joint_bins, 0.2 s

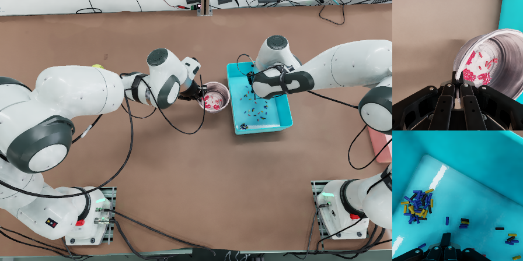R joints 32 30 -1 -119 0 150 89, 496 -216 16, 0 0 -100, -85 -52 0, 2. L joints -33 21 -13 -124 -24 158 -28, 418 47 113, 2 -35 -94, 6 -93 35, 6. Camera -20 55 1069, 30 1 -96, -3 -100 -2

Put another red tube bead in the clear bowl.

130 109 128 124 127 113 131 0 128 128 128 128 128 128 128 1
